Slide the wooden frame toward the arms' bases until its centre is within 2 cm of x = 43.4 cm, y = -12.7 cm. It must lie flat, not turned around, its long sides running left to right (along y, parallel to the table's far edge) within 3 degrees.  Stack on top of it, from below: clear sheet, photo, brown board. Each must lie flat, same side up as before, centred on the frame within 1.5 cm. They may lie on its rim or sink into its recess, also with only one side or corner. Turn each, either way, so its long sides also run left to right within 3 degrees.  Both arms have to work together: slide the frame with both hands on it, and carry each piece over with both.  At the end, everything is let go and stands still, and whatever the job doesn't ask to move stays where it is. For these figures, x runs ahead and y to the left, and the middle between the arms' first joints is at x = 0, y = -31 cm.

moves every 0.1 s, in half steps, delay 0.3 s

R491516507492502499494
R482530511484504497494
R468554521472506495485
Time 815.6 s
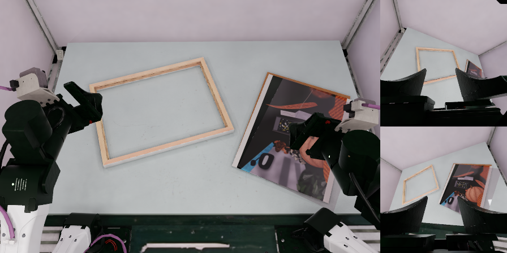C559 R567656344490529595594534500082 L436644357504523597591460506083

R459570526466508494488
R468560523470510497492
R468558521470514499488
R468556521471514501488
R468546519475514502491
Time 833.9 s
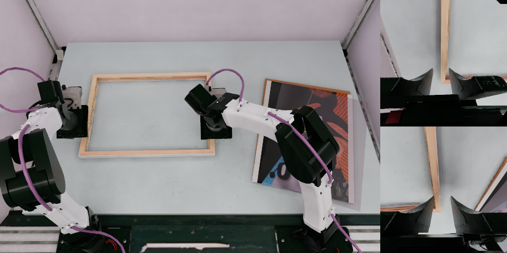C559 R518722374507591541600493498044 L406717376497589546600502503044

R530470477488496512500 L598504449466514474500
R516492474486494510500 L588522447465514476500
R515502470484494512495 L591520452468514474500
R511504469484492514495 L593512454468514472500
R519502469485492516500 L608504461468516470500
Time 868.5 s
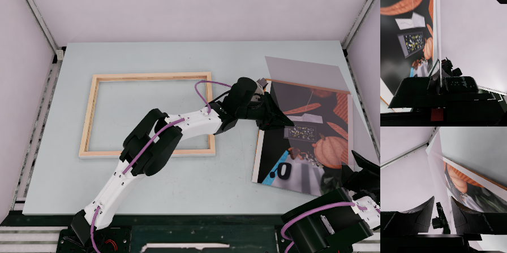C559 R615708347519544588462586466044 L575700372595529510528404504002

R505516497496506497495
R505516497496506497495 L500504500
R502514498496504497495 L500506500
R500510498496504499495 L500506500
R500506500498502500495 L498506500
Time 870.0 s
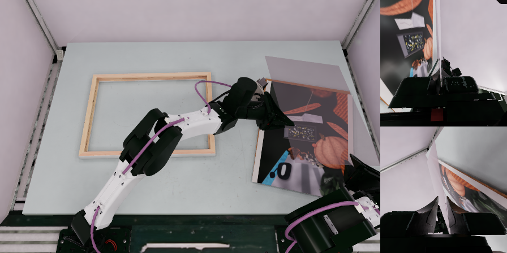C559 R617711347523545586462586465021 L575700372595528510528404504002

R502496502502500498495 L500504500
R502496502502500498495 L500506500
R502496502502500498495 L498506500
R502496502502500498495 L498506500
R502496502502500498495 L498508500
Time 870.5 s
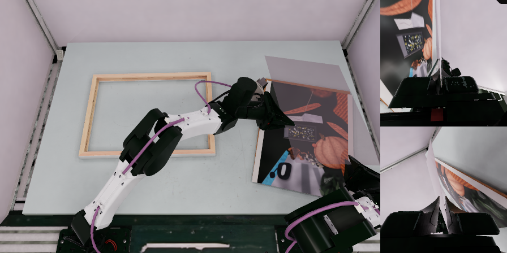C559 R616711347523546586461585465013 L575699372596528510527404505002

R502496500502500498495 L498508498
R500498500500500500495 L498508498
R500500500500500500508 L498508498
L498508498
L498508498
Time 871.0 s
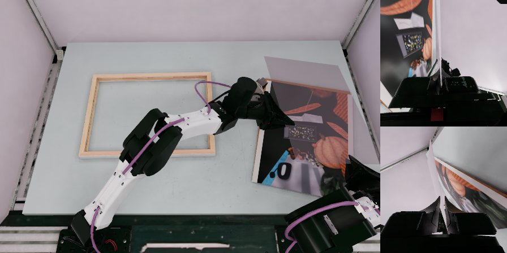C559 R617710348523545586463586465011 L575699372595528511527404506002

L498508498
L498508498
L498506498
L498506498
L498506498
L498506498
L498506498
L498506498
L498506498
L498506498
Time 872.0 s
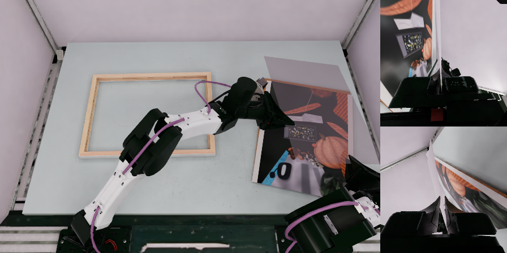C559 R617711348523545586463586465011 L575699372596528511527404505002

R491496503500496500500 L488506496498498502499
R485490506500492500500 L477504492498492502499
R469486513500484500500 L458502487498484500499
R462482520502476498500 L444496483500478498499
R452478531503470496500 L430494482499470496498
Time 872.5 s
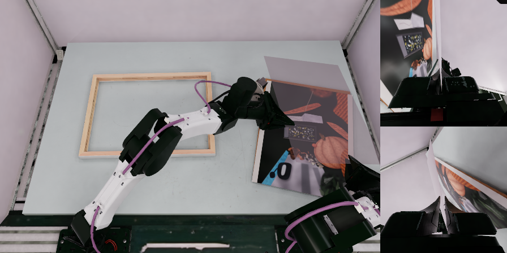C559 R616711347522545586463586465011 L575699372595528511528404505002

R447474536503466496500 L424490481499464496498
R462470532503472494500 L445490489497470493498
R461466538505472495500 L445488489497468491498
R458466544505470493500 L443488489497466491498
R466472537505474495500 L451494490495470493498
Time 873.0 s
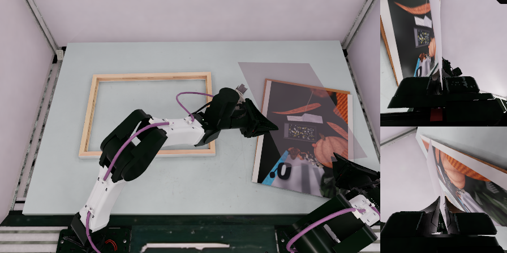C559 R604711351504547588468584457011 L559699368591530528529405508003

R461472542505472495500 L449492492497466493498
R457468550507472493500 L447490491497462491498
R464470545507476493500 L454494495495466491498
R457470550507476495500 L452492496497464491498
R455472553509476495500 L452492498497462491498
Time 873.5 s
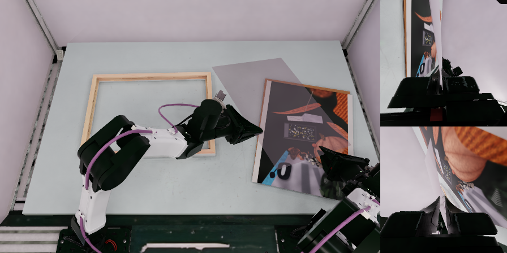C559 R594710357487547587478585451012 L547697365585529543527404511003

R459476550507478497500 L456496497495466491498
R451476553507476497500 L452496496495464491498
R448476556509474497500 L451496502496462489498
R450478555507476497500 L453498500496464489498
R444480558506476499500 L451498500495464491498
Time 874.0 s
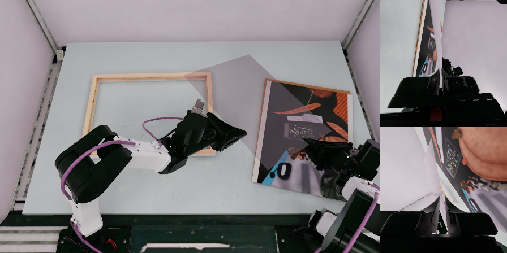C559 R584709363473546584488585449012 L536696364577528557525404514003

R440480559506476499508 L451498504497462491498
R442482557506476499500 L451500504495464491498
R436484558506476499500 L451504504496464489498
R434486558506476499500 L448506506496462489498
R432488558506476499500 L448506508496464489498
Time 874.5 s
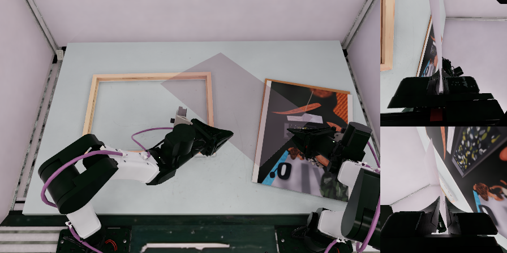C559 R573708371458546578498586449012 L526696363566527570522404516003

R427488559506474501500 L448506508496462489498
R425488561506474501500 L448506510496462487498
R428490557504476501500 L450508508496464487498
R424492556504476501500 L448510510496464487498
R422492554504474501500 L448510510496464487498
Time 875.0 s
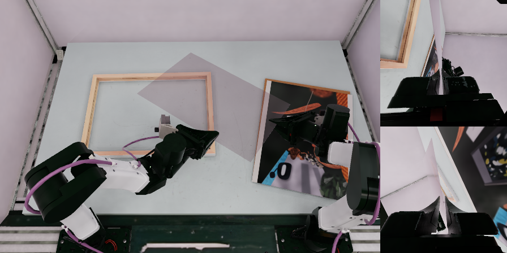C559 R559708381444545569508586450013 L514696364551525582519403518003

R423494552504476501500 L450510510496466487498
R421496550504474501500 L447512512496466487498
R419498548502474500500 L447514512496466487498
R422500544502474500500 L449514512496468485498
R420502544502474500500 L447514514496468485498
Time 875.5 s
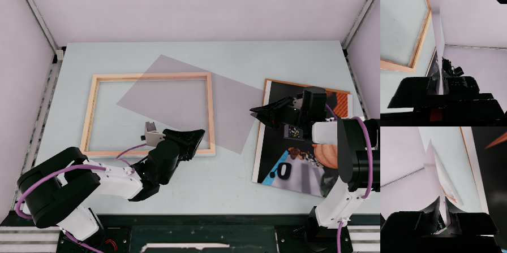C559 R546709390434545561515587453013 L505697365537524590516403519003

R418504543500474500500 L447516514496468485498
R420504542500476500500 L449514516496468485498
R418504541500476500500 L447514516496468485498
R419504537500476500500 L449514516496470485498
R423504536500478500500 L449514516497472483498
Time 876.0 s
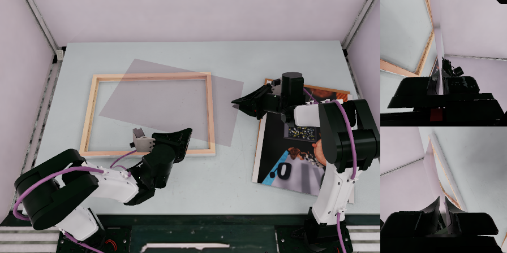C559 R531710399425543550522588457013 L495699368521522595513403520003

R443504525498484498500 L462514512497478483498
R452504519498486498500 L468512509497480483498
R459502516500488498500 L474510508499482484498
R459502518500488498500 L472512510499482484498
R461506514500488498500 L474512508499484484498
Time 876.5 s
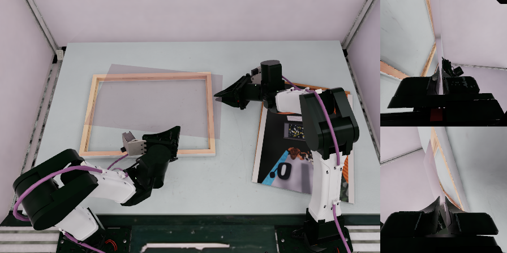C559 R518712407419543540527588461013 L486700370508522597510403521003

R467504513500490498500 L478512509497484483498
R472504510500492498500 L483512507496486485498
R476504508500492498500 L483514505496486485498
R476504508500492498500 L483514505496488485498
R474504510502492498500 L483516505496488485498
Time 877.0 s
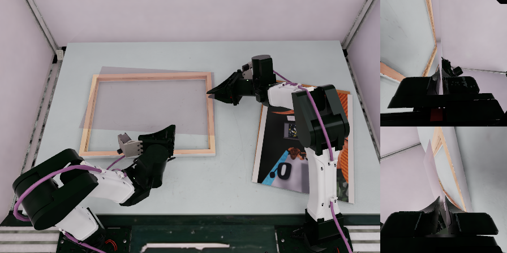C559 R512712410416543535529588462013 L482700371502521598508403521002

R476506508502494498500 L485516506496488485498
R483506505501494496500 L489516502498490486498
R488504502 L491514503498490486498
R490504500 L493514503498492486498
R492504501 L494516501496492487498
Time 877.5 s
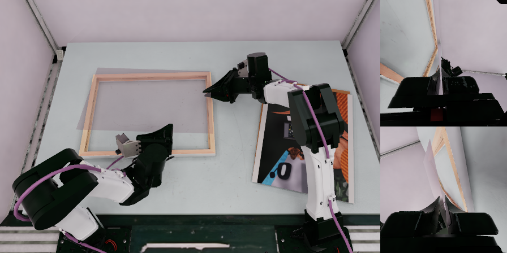C559 R509712411415543532530588463013 L481700372500521598507403521002

R492506501 L496516501496492487498
R492504501 L496514501496492487498
R492502499 L496510501498494489498
R492498499 L494504501499494492498
R492496499 L496500501501496494498
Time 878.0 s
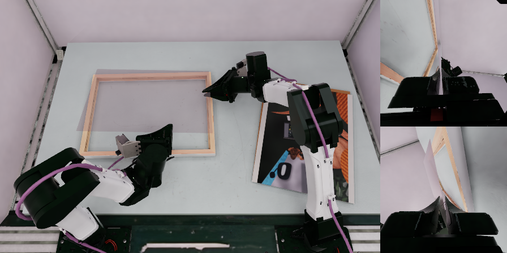C559 R509713411416544531531587463012 L481701372499522598505403522002

R492494499 L494500501
R494496497 L496498501
R497498495
R499498496
R499498496
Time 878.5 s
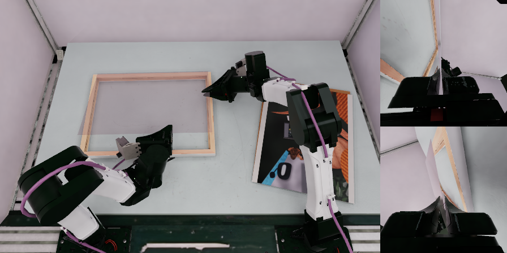C559 R508713412416544531532587463011 L480702372498523597501403523002

R499498496
R499498496
R499500496
R499498496
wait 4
R495500491500500502500 L495500495
R492502485 L489500490
R492506485 L490506488
R494508485 L491508490
R497508491 L495508495
R501512494 L498510498
R503520496 L500518500
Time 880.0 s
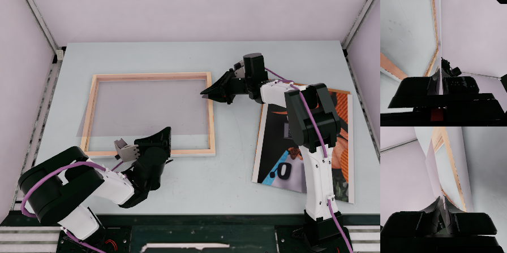C559 R507714410416544531532588464011 L479704371498523597501403523002

R503530496 L500526500
R503526496496504499520 L500522500
R501522494496502499520 L500516498
R518516491496504499515 L500508498
R540512492
